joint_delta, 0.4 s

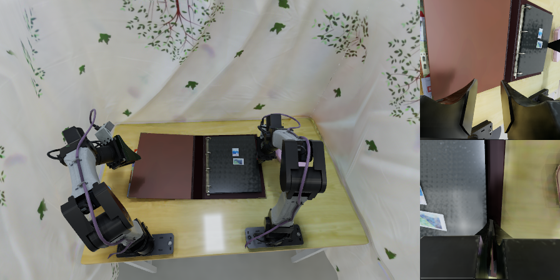R joints -6 97 53 -27 -10 0, 313 -235 21, 32 14 -94, -6 -98 -16, 0. L joints 31 79 61 -54 46 13, 274 261 172, 56 -51 -66, -2 -80 60, 34. Camera -169 -17 908, 56 -1 -83, -6 -100 -3

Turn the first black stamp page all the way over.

R517466541415472535500 L220341367748443052466
